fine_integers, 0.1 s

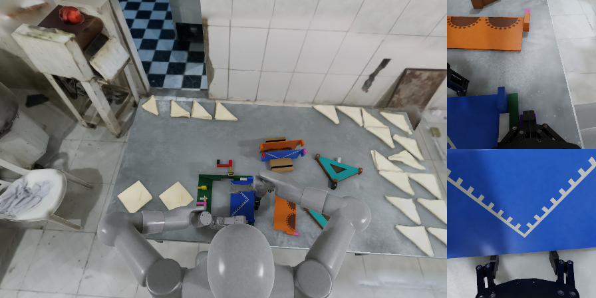R 379 -129 13, 0 3 -100, 100 -8 0, 71. L 235 -65 23, -4 -81 -59, -100 5 0, 0. Camera 14 45 1227, 49 -1 -87, -1 -100 0
37923,-12868,1340,-22883,-21211,-301,7060,23472,-6502,2348,16126,-16893,8173,0

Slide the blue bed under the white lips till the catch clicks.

37921,-12870,1330,-22883,-21212,-302,7056,23429,-6159,1915,16278,-16938,8040,0
